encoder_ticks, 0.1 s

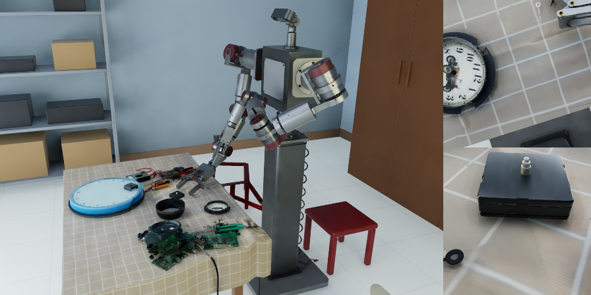R joints 108 -103 -77 -24 -25 -27 5, 459 -100 17, 84 38 -38, 41 -91 0, 83. L joints 30 106 -8 -81 -32 97 -88, 332 10 200, 40 -12 -91, -30 -95 0, 82. Camera 895 1676 916, -32 -88 -34, -94 34 0
3282,880,1177,1780,1761,1736,2102,83,2391,3257,1956,1122,1679,3146,1048,82

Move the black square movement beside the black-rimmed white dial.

3292,879,1185,1801,1768,1726,2082,83,2391,3257,1956,1122,1679,3146,1048,82
